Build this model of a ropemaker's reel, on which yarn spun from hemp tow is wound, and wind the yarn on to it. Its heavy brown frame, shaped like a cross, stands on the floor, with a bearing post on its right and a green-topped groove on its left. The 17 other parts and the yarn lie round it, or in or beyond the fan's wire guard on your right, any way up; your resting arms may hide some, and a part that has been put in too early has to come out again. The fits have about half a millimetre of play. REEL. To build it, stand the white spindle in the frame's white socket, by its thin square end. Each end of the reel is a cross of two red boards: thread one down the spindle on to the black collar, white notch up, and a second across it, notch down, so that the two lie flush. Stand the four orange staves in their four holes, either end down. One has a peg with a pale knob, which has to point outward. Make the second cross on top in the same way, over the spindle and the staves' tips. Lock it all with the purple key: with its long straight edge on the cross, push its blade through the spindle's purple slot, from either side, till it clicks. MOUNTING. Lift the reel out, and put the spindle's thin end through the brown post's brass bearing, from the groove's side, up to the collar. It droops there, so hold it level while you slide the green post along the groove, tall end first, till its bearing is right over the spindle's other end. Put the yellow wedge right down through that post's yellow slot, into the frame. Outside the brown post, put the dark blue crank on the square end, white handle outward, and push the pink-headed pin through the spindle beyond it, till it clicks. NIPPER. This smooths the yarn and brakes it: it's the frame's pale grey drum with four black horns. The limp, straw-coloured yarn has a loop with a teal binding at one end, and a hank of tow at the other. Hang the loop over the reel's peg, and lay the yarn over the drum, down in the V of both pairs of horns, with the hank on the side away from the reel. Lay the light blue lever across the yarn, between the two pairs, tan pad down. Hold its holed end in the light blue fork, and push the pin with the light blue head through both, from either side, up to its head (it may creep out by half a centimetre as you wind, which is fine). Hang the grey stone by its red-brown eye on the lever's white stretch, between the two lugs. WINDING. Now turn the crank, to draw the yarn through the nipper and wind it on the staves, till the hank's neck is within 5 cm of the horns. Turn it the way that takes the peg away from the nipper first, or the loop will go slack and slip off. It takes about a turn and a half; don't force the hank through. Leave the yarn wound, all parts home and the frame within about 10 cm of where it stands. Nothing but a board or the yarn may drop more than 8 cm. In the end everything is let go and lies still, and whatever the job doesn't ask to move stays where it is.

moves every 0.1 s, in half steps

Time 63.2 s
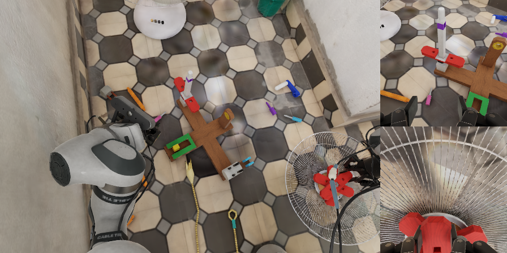C571 R681738276479597485558500419041e619594239 L484683314541573555580500440059e494577183

R490430503
R484424503
R473426508
R469428513
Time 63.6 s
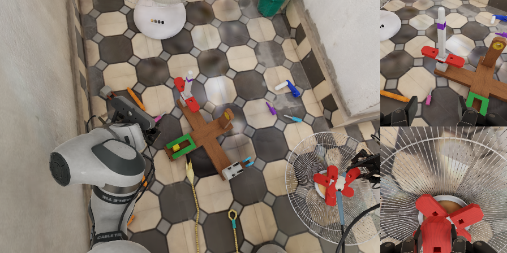C571 R678722278479597485558500419041e615587229 L484683314541573555580500440059e494577183

R463430515500502500490
R461432515
R457438517
R456440522
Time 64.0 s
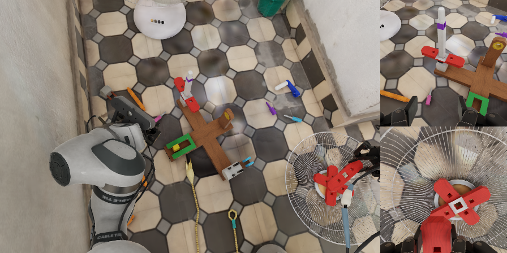C571 R669708283478597486557501418041e611582219 L484683314541573555580500440059e494577183

R452444524
R450444524
R446448526498502498490
R446452528
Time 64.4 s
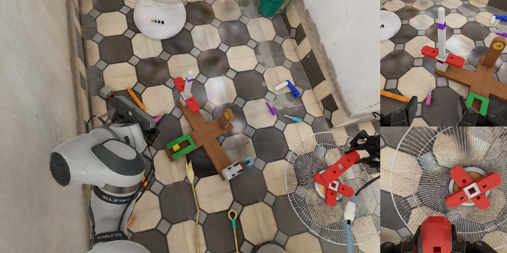C571 R658697289478597485557500418041e609579212 L484683314541573555580500440059e494577183

R444456529
R444456529
R442458529500502500490
R440462531
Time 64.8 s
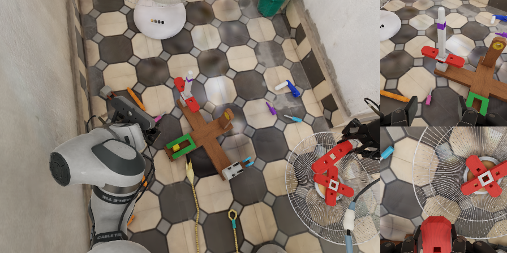C571 R646689296478597486556500417041e607578208 L484683314541573555580500440059e494577183

R438466533
R437466535
R437468535
R437470535500502500490
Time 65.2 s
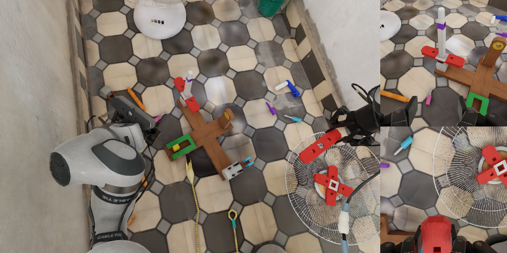C571 R632682304478597486556500417041e605578208 L484683314541573555580500440059e494577183

R437472535
R437474535
R435476535
R435480537500502500490
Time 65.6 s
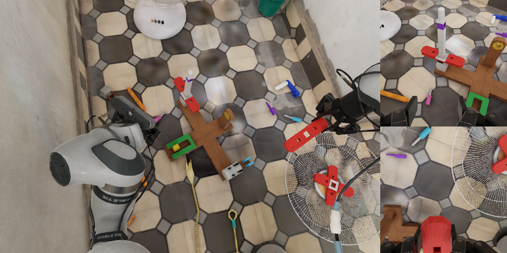C571 R618677311478597486555501417041e603578209 L484683314541573555580500440059e494577183

R435482539
R435482539
R435484539498502498490
R435486539
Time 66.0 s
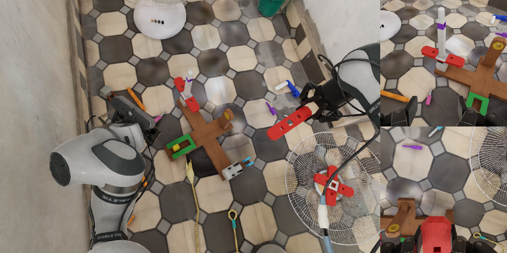C571 R604674319479597486554500416041e600579214 L484683314541573555580500440059e494577183

R435486539
R433486540
R433488540500502500490
R433490540
